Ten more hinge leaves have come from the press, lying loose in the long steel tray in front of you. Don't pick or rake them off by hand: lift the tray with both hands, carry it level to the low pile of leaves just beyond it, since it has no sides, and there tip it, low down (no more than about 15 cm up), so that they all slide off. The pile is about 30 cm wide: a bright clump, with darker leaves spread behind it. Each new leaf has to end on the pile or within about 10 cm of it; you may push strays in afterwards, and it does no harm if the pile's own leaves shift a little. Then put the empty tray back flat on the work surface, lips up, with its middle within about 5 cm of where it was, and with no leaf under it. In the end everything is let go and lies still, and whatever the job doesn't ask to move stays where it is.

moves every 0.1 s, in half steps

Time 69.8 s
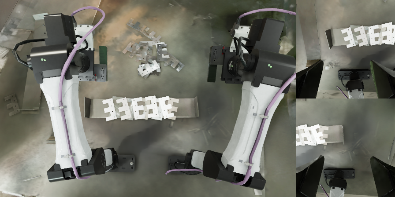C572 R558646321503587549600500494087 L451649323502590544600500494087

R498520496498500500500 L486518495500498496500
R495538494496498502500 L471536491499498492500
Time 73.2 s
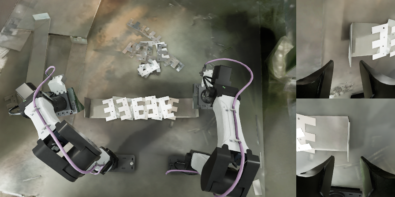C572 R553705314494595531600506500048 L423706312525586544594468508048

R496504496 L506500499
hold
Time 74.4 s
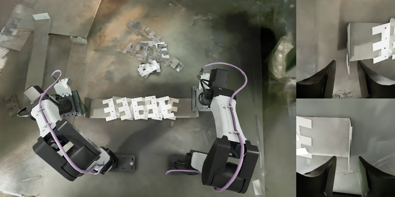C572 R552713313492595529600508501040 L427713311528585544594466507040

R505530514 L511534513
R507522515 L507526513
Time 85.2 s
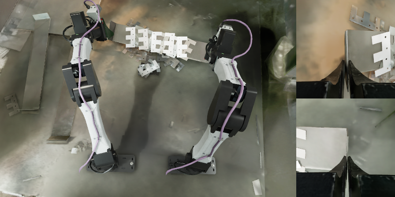C572 R573706380515568572597504476002 L454712413552549571585459466006

R503366556553496489498 L494338545553496509494
R503372554551496489498 L494348543549496510494
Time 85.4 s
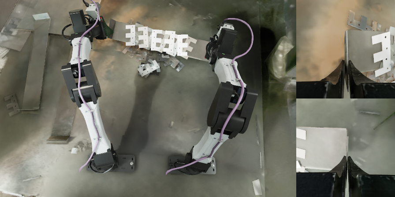C572 R573702380515565575597504476002 L454707413552546572585460465006

R500384542561496487498 L491360529561496507494
R496398528571496484498 L485380515570494502494
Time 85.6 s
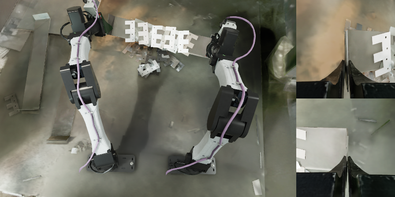C572 R573697380517557580597505476002 L454701413551540576585463463006

R493420511575496481498 L482408500576496497494
R491432507576496479498 L482428496578496495494
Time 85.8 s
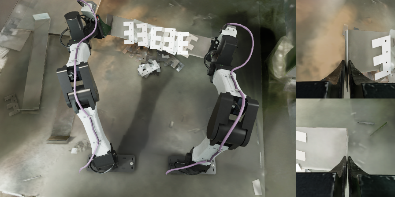C572 R572696377518548586597505477002 L453699410551530580584465459006

R491436507578496477498 L481432494582496493494
R490430503580496477498 L481426488584494493494
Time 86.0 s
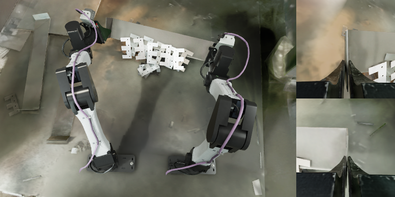C572 R571697374519537591597505478002 L452700408552519583583467455006

R500430540572496480498 L490424525576494495494
R508440568559496483498 L499438554562494499494
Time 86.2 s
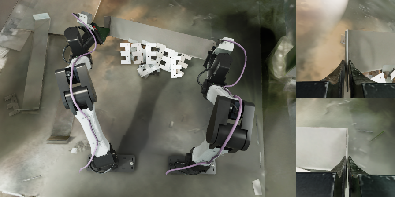C572 R571693375519522596598505479002 L451693408553505585582472451006

R515462583545496484498 L502466572548492500494
R517498575529498487498 L504512570532490501494
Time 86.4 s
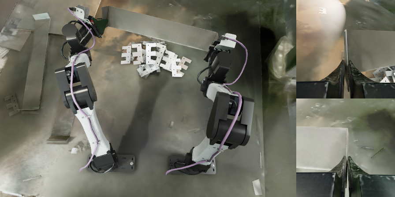C572 R571687380519511598598506481002 L451685411554495584582478446006

R519530561513500489498 L506560564516488499494
R520548546503502490498 L505588556504486500494
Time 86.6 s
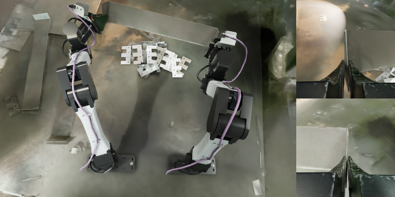C572 R572686384518506598598507482002 L452682415554489583581481445007

R520548542501502490498 L507592554502486500494
R517542539501502490498 L504584550502486502494
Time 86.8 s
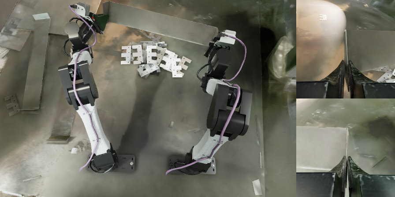C572 R572687387518506598598506482002 L452684417554489583581480445007

R517538537501502490498 L504578548502486502494
R517540535501502490498 L504576546502486502494
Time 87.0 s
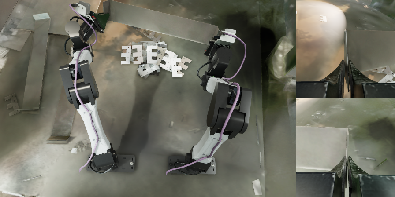C572 R573686388518505598598506482002 L453684419554488583581481444007

R517544533499502490498 L504582546500486502494
R517550533497502492498 L504586546498486502494
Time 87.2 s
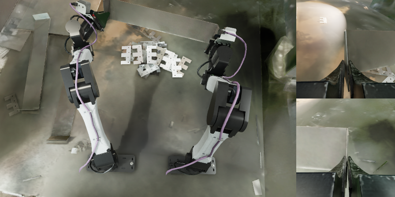C572 R573686390518504598598506482002 L453683420555487583581481444007

R516550527497502492498 L504590540498486502494
R516550521497502492498 L503588534496484502494
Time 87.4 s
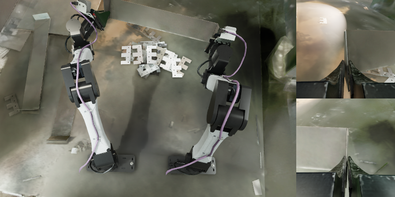C572 R573686391518503598598506482002 L453683421555487583581481444007

R514550517495502492498 L501588530496484502494
R515548515495502492498 L501588530496484502494
R513548515497502492498 L501588530496484502494
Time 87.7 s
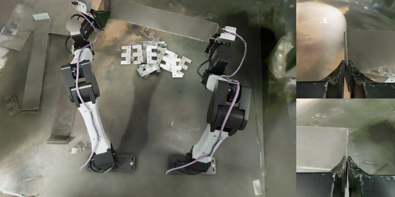C572 R573686391518503598598506482002 L453684422555487583581481444007

R513548515497502492498 L501588530496484502494
R511546513495502492498 L500584526496484502494
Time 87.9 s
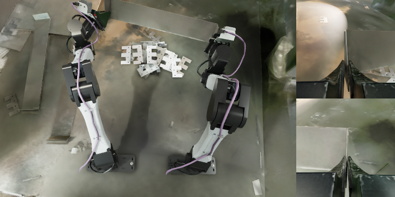C572 R574689392518504598598506482002 L454687423554488583581481445007

R511536507495502492498 L498574520496486502494
R508520503499502492498 L493550517500488502494
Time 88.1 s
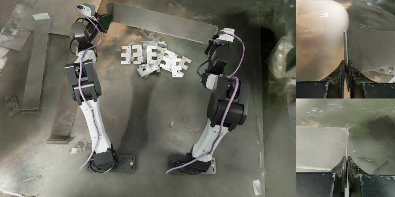C572 R575693392519506598598504481002 L455693424553490584582479446006

R502504504 L489524511502490502494
R498490504 L485500509506490501494
